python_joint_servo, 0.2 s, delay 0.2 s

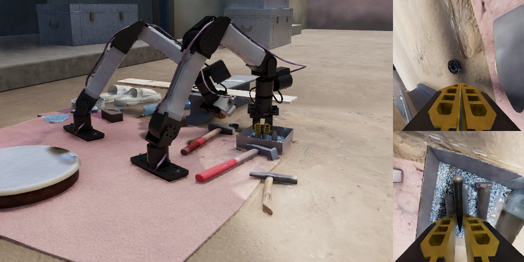R joints -8 118 86 -51 -8 -47, 413 -268 40, 15 13 -98, 63 -78 -1, 10. L joints -39 125 90 -26 -20 58, 436 -53 48, 57 -3 -82, -82 3 -57, 0. Camera -660 -1143 454, 63 72 -29, 75 -66 0
right.servo_j([-0.147, 2.059, 1.503, -0.887, -0.148, -0.814])
right.gripper.move(0.010)
left.servo_j([-0.687, 2.175, 1.570, -0.455, -0.345, 1.013])
left.gripper.move(0.000)

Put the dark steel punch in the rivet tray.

right.servo_j([-0.147, 2.056, 1.512, -0.898, -0.148, -0.814])
right.gripper.move(0.022)
left.servo_j([-0.687, 2.175, 1.569, -0.455, -0.343, 1.013])
